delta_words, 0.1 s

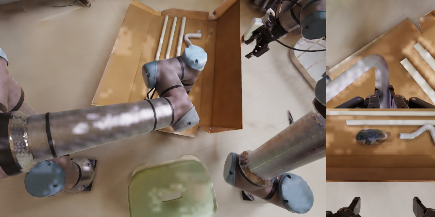R 420 595 543, -41 91 7, 17 1 98, 86. L 37 645 256, -16 98 -12, -66 -2 75, 16. Camera 756, -2 94 35, 100 2 0

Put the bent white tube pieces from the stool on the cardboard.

R right 0 open 1 L right 44 down 29 away 71 tipnear 2 cw 15 tipleft 2 close 16
